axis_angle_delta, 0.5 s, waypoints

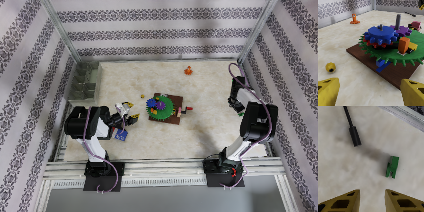R 320 -439 65, 17 -41 -90, -89 -46 4, 25. L 300 156 86, 53 -83 -18, -85 -53 -3, 65. Camera -177 22 957, 50 0 -87, -2 -100 -1

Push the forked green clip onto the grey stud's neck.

right position: -1.5 -2.5 -1.0; rotation: -0.33 -0.28 -0.90 10.4; gripper: 2.4
left position: 0.0 0.0 0.0; rotation: 0.01 0.99 -0.16 0.1; gripper: 6.5
